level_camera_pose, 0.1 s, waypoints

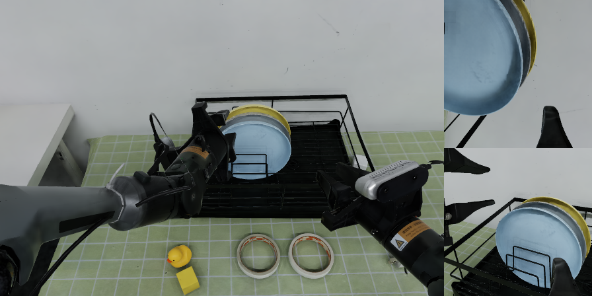R 155 413 307, -45 18 87, 89 8 45, 30. L -14 417 429, 33 29 90, -25 -89 38, 40. Camera 669, -4 74 67, 100 5 0
R539603327455518587589508545030 L497604357533529590475411538040

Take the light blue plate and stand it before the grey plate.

L497605355534531589477411539040
